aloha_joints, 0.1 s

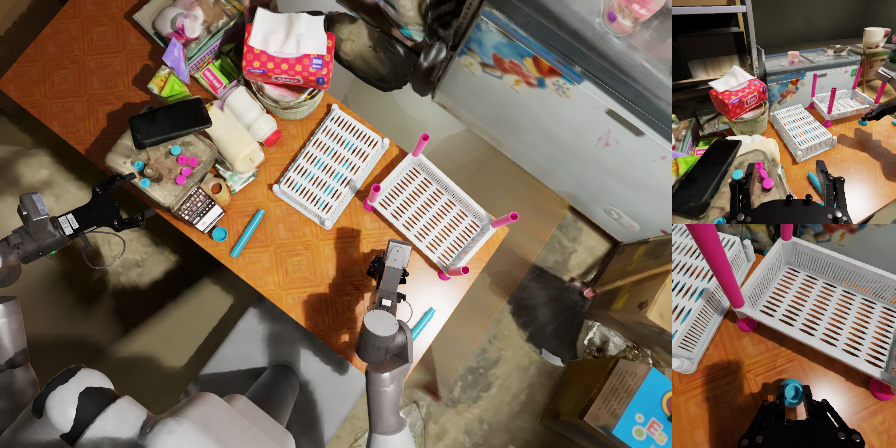R joints 18 14 -41 -99 50 58 -40, 476 -18 70, 60 23 -77, 36 -93 0, 21. L joints 50 16 -70 -123 -39 20 -65, 263 436 295, 89 -37 -25, -38 -92 0, 70. Camera 346 38 1150, 11 8 -99, 60 -80 0
[0.874, 0.282, -1.219, -2.148, -0.687, 0.357, -1.140, 1.00, 0.316, 0.251, -0.715, -1.737, 0.873, 1.019, -0.696, 0.29]

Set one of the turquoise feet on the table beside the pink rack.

[0.874, 0.282, -1.219, -2.148, -0.687, 0.357, -1.140, 1.00, 0.322, 0.312, -0.732, -1.751, 0.923, 0.983, -0.698, 0.19]
